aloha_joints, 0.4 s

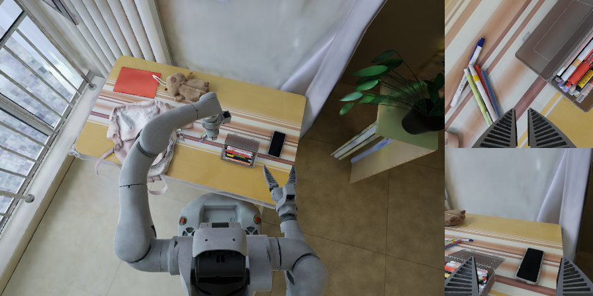R joints -128 3 9 -162 5 -16 6, 335 -265 198, 93 -1 -38, 0 -100 1, 119. L joints -49 7 121 -67 -82 63 -27, 533 36 78, 1 -1 -100, -92 -40 0, 17. Camera 52 2 1277, 33 -1 -94, -1 -100 1
[-0.863, 0.114, 2.116, -1.170, -1.434, 1.098, -0.469, 0.15, -2.238, 0.061, 0.155, -2.835, 0.094, -0.284, 0.099, 0.99]

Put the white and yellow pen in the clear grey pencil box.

[-0.774, 0.144, 2.035, -1.003, -1.620, 1.203, -0.248, 0.15, -2.238, 0.061, 0.155, -2.835, 0.094, -0.284, 0.099, 0.99]
